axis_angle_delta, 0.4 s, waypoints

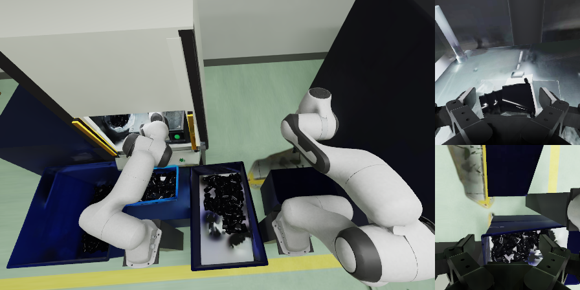R 324 -387 295, -4 0 -100, -100 2 4, 85. L 862 389 34, 82 24 -52, 19 -97 -15, 85. Camera -121 -18 1128, 49 -1 -87, -7 -100 -2

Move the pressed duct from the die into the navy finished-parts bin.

right gripper: 8.5
left position: -0.2 0.1 0.0; rotation: 0.60 0.71 0.36 0.1; gripper: 8.5
